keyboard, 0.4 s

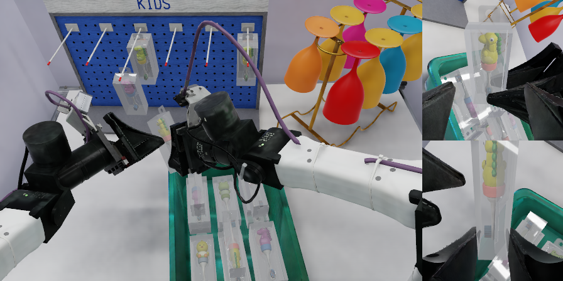R -88 552 427, -68 49 55, 71 28 64, 29. L -151 519 435, 62 18 76, 58 -76 -30, 83. Camera 751, -3 76 65, 100 4 0

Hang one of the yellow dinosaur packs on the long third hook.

R> d1 r2 w1 x13 L> d12 f4 w14 x1
